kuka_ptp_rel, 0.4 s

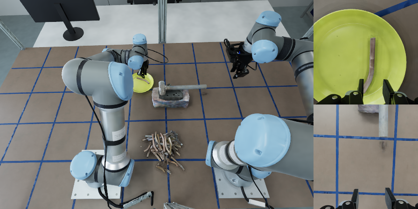R joints 73 -101 107 -97 -87 -110, 438 -351 286, 1 3 -100, 100 6 1, 42. L joints -99 -121 -92 -56 89 -77, 623 146 66, 1 0 -100, 92 -39 1, 30. Camera -130 40 975, 49 2 -87, -1 -100 -3

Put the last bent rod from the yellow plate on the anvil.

R: GRIP(42.2)
L: PTP_REL {A1 0.34, A2 -0.67, A3 -0.30, A4 0.94, A5 0.00, A6 -0.06}
L: GRIP(29.9)
